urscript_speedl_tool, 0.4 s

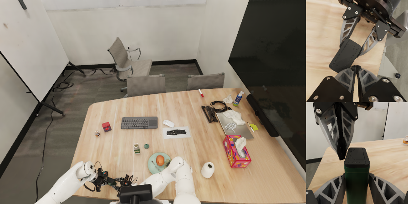R -316 1206 388, -93 21 32, 32 0 95, 32. L -352 1167 370, 32 95 -1, 18 -8 -98, 0. Camera 1248, -2 71 70, 100 3 0

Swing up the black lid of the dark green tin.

speedl(in_tool([0.000, 0.000, 0.000, 0.00, 0.00, 0.00]), a=5) # right
rq_move(188) # right
speedl(in_tool([0.023, -0.038, 0.001, 0.01, 0.00, 0.01]), a=5) # left
rq_move(255) # left
